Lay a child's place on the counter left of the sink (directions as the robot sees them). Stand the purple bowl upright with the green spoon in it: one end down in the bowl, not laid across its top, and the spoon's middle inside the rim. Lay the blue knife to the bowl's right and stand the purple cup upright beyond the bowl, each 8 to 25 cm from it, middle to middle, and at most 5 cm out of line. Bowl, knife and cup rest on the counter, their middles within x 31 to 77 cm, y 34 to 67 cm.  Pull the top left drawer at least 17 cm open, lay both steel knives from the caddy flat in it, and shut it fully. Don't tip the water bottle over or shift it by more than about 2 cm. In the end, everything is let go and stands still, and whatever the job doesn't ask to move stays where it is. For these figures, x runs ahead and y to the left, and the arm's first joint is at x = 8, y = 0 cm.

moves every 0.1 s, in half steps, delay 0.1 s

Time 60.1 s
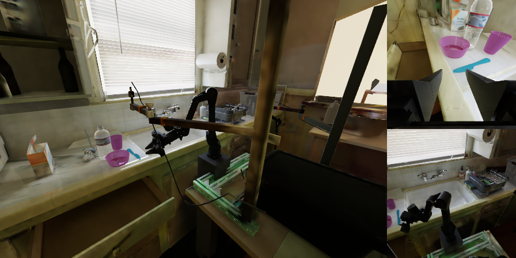C520 R435602442413543477471493595046

R578506580482536499500
R566506558485528502500
R549508540489520501500
R529504521494512500500
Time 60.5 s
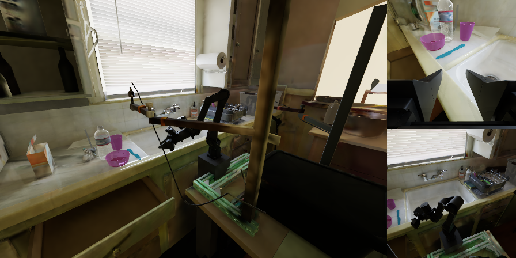C520 R450603457409541493494504600046

R510502507498506501500
hold
hold
hold
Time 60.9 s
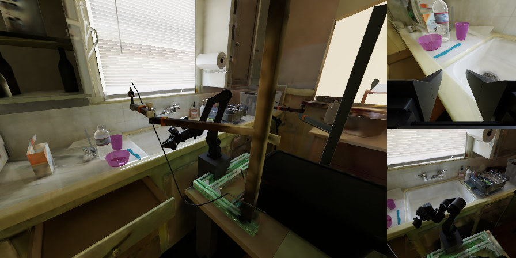C520 R452603459409540496498506600046

hold
hold
hold
R498498506498502499500
R494494525496510499500
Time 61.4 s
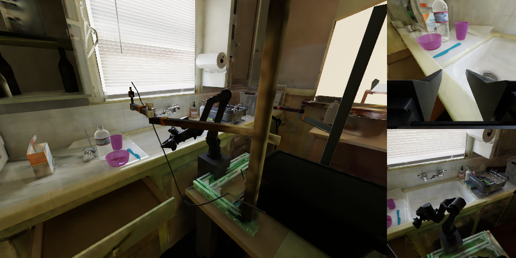C520 R452603459409541496498506600046

R490488553495520503500
R488482582493530504500
R490474610490540505500
R498470633488548507500
